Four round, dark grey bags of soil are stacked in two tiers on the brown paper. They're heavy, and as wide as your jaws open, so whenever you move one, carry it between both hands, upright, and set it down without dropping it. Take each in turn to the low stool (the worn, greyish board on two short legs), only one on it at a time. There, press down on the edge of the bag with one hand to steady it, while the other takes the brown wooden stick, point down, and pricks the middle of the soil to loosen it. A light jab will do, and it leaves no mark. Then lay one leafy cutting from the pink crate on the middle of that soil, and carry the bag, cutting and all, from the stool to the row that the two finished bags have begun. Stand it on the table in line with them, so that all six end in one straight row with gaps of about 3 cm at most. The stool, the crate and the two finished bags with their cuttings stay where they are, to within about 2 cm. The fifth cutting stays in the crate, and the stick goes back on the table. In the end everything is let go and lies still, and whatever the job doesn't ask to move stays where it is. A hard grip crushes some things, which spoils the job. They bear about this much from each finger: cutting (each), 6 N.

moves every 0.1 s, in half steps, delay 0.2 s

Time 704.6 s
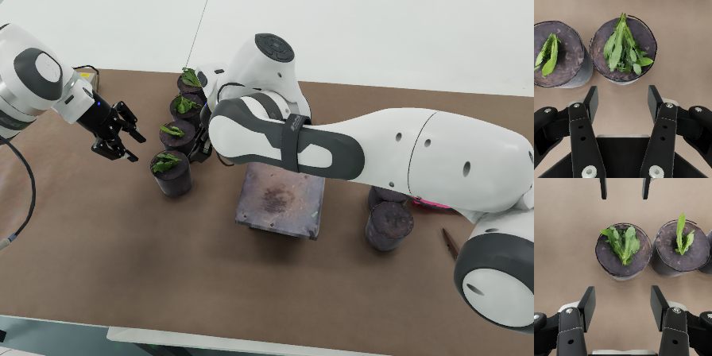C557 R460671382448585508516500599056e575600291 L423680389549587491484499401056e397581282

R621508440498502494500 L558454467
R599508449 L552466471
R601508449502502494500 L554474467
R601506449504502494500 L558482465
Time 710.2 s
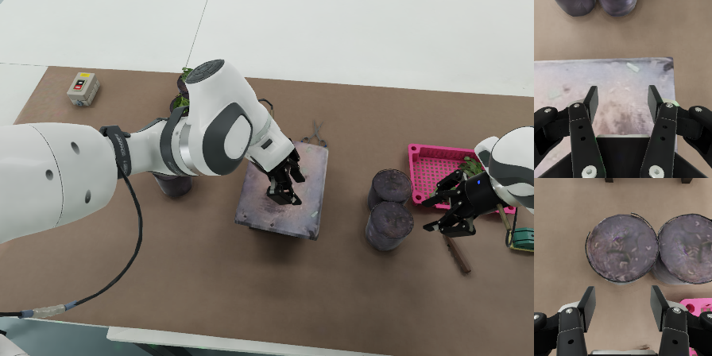C557 R583686344450586509518501598056e599578231 L516678356546588489479499402056e412581277

R509510488 L514498501500496494500
R506504492 L510498501
R504498496 L504500500
R502496498
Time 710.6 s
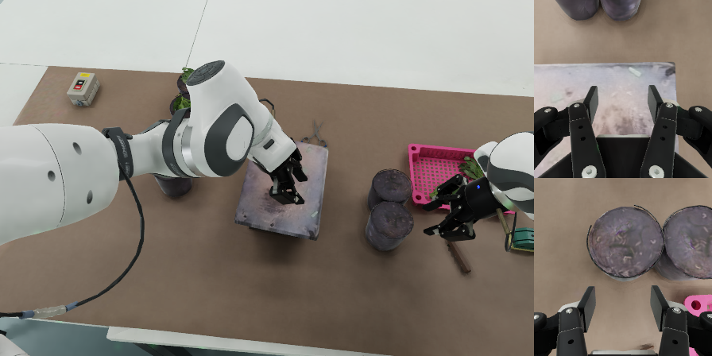C557 R584689343451587509519501598056e598578231 L518677356548587490481500402056e413581278

R500494498
R500494498
R500496498 L496500500
R500496498 L496500500
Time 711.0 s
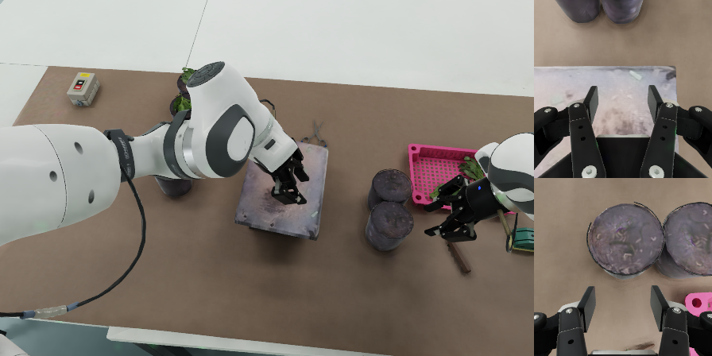C557 R585688343451587509519501598056e598578231 L519677356549587490482499402056e413581278

L496500500
L496500500
hold
hold
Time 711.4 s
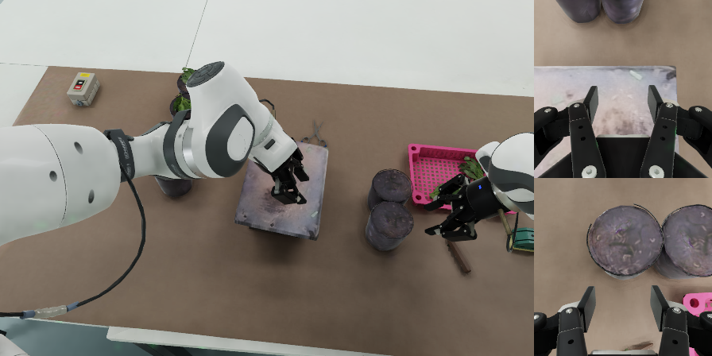C557 R585688343451587510519500598056e598578231 L518677356549587490482499402056e413581278

hold
hold
L526498491
L557496487
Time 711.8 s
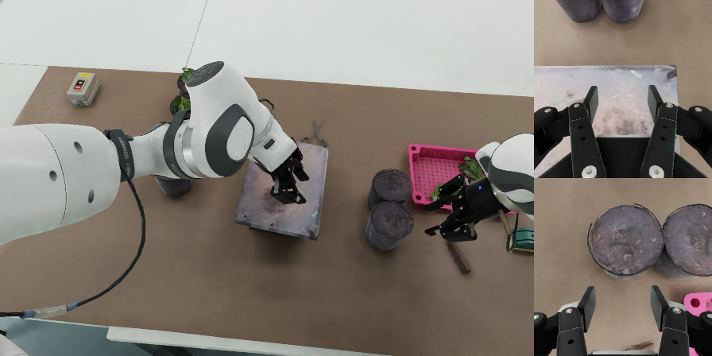C557 R585688343451587509519500598056e598578230 L518677357549587490481500402056e413581278

L583496482
L601498485
L609502490
L580506500
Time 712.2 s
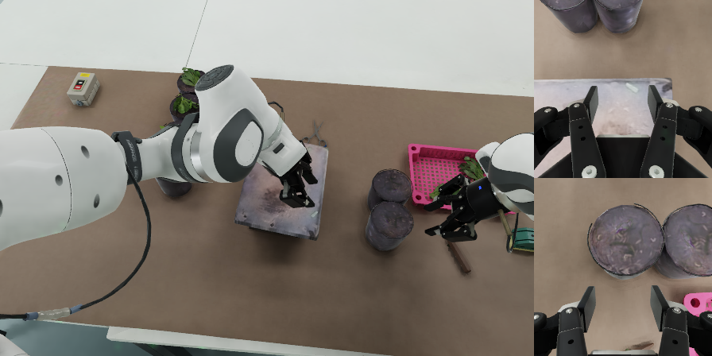C557 R585688343451587509519500598056e598578230 L525676353550586490480500402056e414581278

R500504500 L578518504
R498508500 L580528504
R498510500 L586532501502498506500
R496522502 L584552498
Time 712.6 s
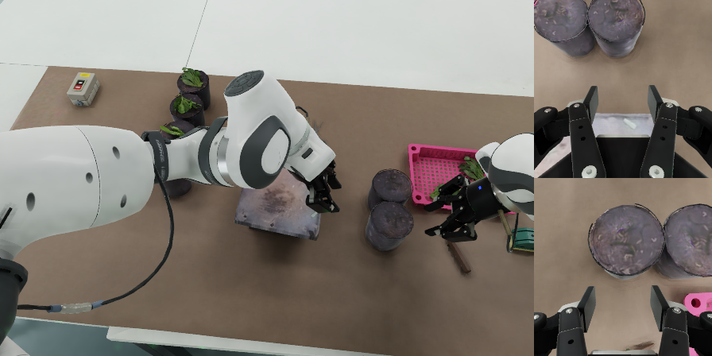C557 R585688343451587509519500598056e598578230 L536677351551585489480499402056e419584283

R496530504 L574570500
R496540506 L564584503
R491554512 L552592505
R485566515 L544594506
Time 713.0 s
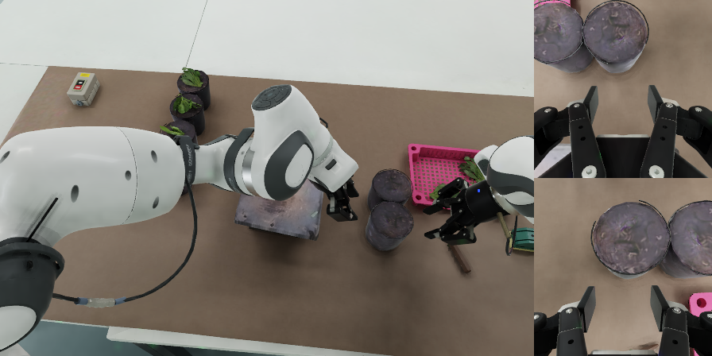C557 R585690341451587508519501598056e598578231 L546684349551585489480499402056e425587289

R481566519 L536584508
R471568520 L538572506
R465566522 L540564504
R459552524 L546542502504502502500
